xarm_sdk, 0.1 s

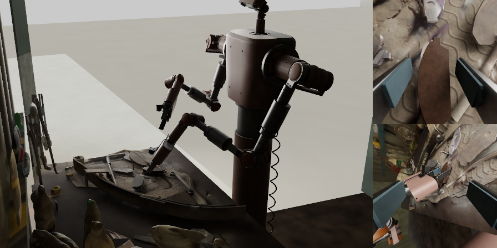R 389 -175 186, 54 67 -51, -4 -59 -81, 77. L 493 -26 34, 49 -28 -83, -50 -87 0, 53. Camera 956 1670 880, -33 -88 -34, -94 35 0
right.set_servo_cartesian([388.9, -174.7, 186.2, -122.5, -16.6, -28.5])
right.set_gripper_position(840)
left.set_servo_cartesian([492.7, -26.4, 34.2, -179.7, -34.2, -30.2])
left.set_gripper_position(573)

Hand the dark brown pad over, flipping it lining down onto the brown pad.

right.set_servo_cartesian([389.0, -174.7, 186.3, -122.5, -16.6, -28.5])
right.set_gripper_position(850)
left.set_servo_cartesian([478.6, -18.7, 66.5, -179.7, -34.3, -30.0])
left.set_gripper_position(629)
